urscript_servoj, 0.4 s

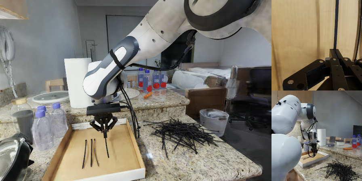R joints 21 37 5 -92 -6 130 42, 626 292 41, 0 -1 -100, 22 98 -1, 4. Camera 14 425 408, 87 -43 -24, -45 -89 -2
servoj([0.3614, 0.6436, 0.0956, -1.6138, -0.1053, 2.2613, 0.7408])
rq_move(244)

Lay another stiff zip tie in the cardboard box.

servoj([0.3674, 0.7087, 0.0917, -1.5683, -0.1079, 2.2951, 0.7478])
rq_move(254)
